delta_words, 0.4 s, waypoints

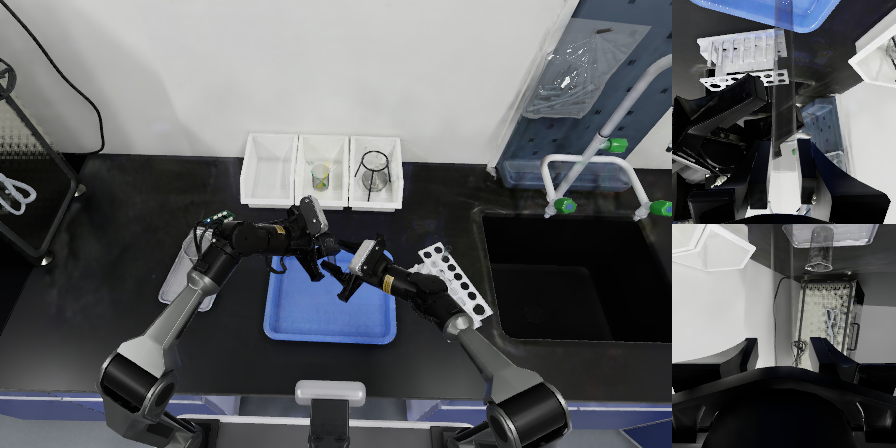R 15 769 427, -81 25 53, -53 9 -84, 45. L 5 728 431, 73 61 31, -35 -5 93, 19. Camera 1052, 2 83 55, 100 -2 0

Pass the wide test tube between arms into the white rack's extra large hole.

R left 10 down 7 away 8 tipright 2 close 4 L right 0 close 13
